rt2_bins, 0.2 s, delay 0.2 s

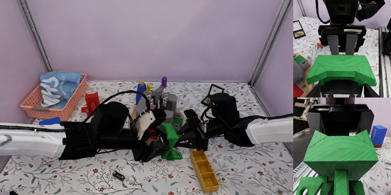R 197 -63 184, -29 95 -14, 96 30 -1, 14. L 184 -25 206, 27 -88 -40, -95 -30 2, 61. Camera -171 12 679, 76 2 -65, 2 -100 0

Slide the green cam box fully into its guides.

0 133 115 127 112 135 113 255 123 141 136 127 127 128 87
